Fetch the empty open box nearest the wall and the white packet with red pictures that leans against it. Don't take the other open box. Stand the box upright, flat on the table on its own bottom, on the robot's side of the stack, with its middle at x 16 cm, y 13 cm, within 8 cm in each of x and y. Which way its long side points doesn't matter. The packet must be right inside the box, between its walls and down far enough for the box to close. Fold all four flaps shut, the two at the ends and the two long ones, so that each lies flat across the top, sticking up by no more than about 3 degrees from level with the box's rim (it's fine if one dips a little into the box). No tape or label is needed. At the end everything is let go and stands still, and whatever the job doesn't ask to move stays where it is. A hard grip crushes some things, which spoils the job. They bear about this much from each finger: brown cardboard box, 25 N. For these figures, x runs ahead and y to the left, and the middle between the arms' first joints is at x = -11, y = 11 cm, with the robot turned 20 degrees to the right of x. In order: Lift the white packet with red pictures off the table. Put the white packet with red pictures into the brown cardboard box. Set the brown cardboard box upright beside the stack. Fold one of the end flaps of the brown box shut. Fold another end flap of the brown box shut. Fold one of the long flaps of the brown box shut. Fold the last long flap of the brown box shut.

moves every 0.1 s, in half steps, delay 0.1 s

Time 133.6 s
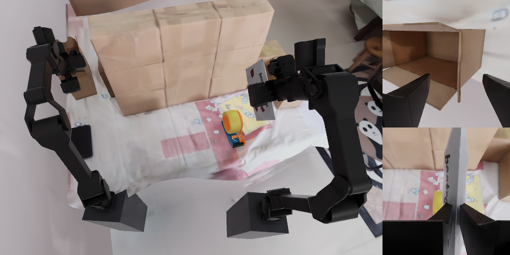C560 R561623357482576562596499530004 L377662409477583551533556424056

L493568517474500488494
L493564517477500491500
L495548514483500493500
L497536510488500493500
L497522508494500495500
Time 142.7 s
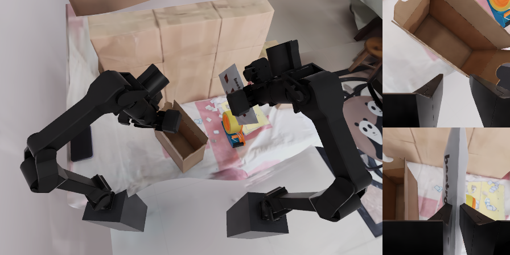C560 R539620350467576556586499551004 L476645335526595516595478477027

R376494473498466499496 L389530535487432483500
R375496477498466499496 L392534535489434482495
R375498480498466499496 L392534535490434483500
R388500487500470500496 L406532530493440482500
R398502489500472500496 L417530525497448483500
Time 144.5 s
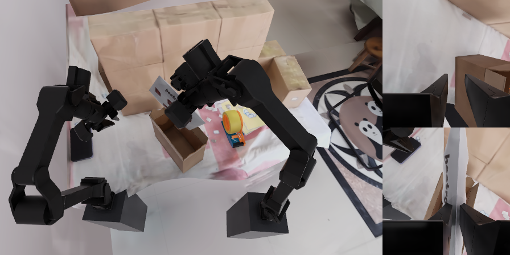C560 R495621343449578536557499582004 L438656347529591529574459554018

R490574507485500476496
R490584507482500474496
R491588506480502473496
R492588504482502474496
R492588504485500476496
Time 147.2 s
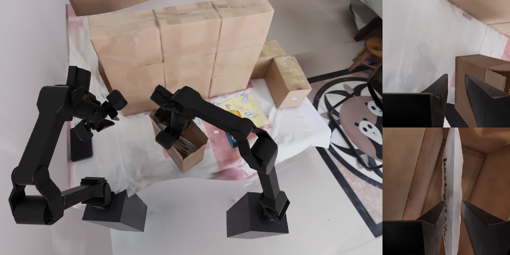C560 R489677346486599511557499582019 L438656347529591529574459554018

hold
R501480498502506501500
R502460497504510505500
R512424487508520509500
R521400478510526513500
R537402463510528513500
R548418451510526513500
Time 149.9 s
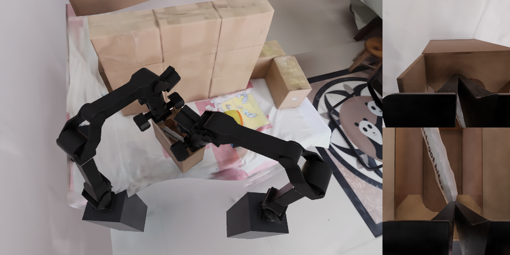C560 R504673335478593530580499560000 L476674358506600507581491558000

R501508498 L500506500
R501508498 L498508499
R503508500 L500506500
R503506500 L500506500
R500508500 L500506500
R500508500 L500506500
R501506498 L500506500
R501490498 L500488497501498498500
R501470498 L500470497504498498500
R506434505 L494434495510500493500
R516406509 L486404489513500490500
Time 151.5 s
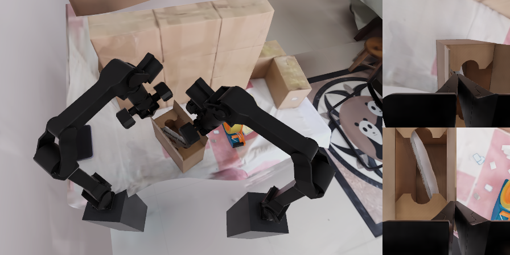C560 R514654342479593529580499560000 L467655352514598516579480558000

R540538527 L460536473
R513550510 L486548489
R496552499 L503550502
R465536474 L534534525
R445520460 L555520540
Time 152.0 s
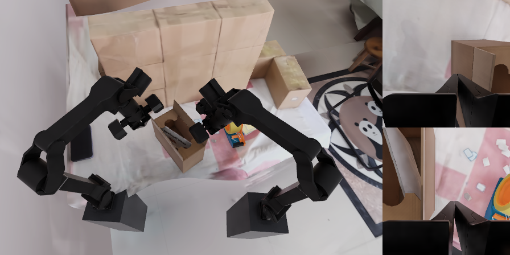C560 R519664345479593528579500561000 L462665348514598515579480558000

R437510454 L564508545
R439510455 L561508545
R457520468 L544516535
R473530480 L528530523
R489534492 L512532511
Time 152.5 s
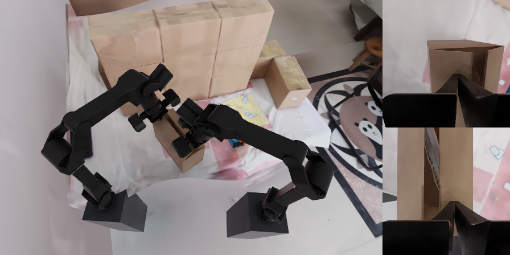C560 R506668335478593529580500561000 L475669358514598515579480557000

R494530495 L506528505
R497522498 L503520502
R500514500 L502514501
R500506500 L500506500
R500506500 L498506499
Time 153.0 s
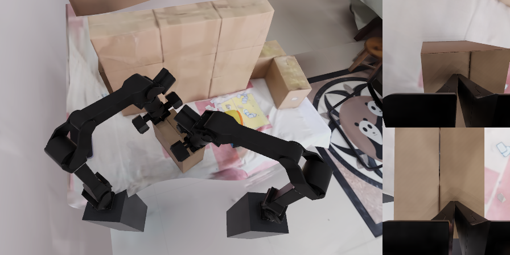C560 R504672334478593529580500561000 L476673358514598515579480558000

R500506500 L498506499
R500506500 L500504500
R502506501 L498504499
R500506500 L500504500
R500506500 L500504500
R500506500 L500504500
R503506500 L500504500
R500506500 L498504499
R503494500 L497492500
R505482496 L494482501
R512454491500500500514 L486454499500500500514
R519430484500500500509 L478430496500500500509
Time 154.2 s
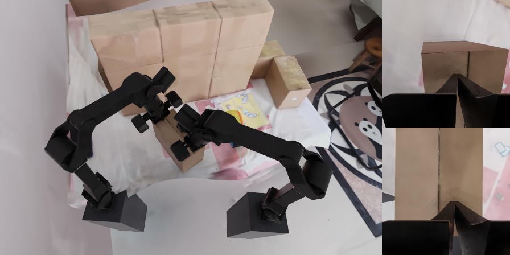C560 R505670334479593529580499561000 L476671359514598515579480558000

R529422474500500500533 L465420494502500501533
R534424468500502500520 L456424489500500500519
R535436463500500500534 L453436490500500500535
R535446466500500500516 L455446487500500500516
R526468475500500500517 L466466489502500501517
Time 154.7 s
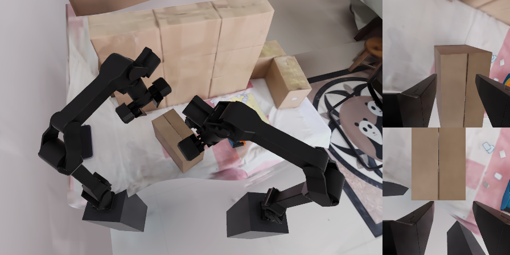C560 R512652327479593529580500561049 L466653357513598515579480558049

R517478483 L478478493
R506490492 L490492497
R502496497 L496496499
L500500500
hold
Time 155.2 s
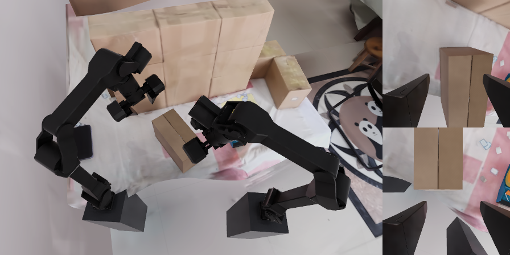C560 R515648324478593529580500561059 L462649356513598516579480558059

hold
hold
hold
hold
hold
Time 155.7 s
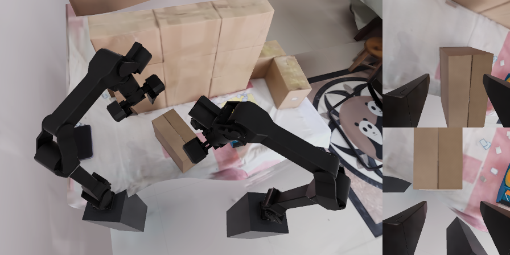C560 R515648324479593529580500561059 L463650356513598516579480558059

hold
hold
hold
hold
hold
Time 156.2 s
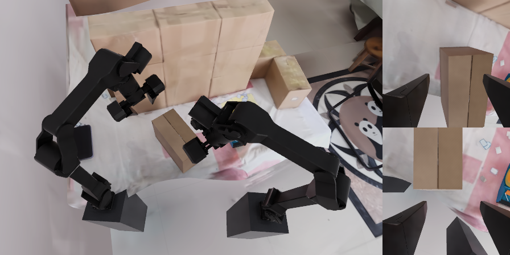C560 R515648324479593529580500561059 L463650356513598516579480558059

done
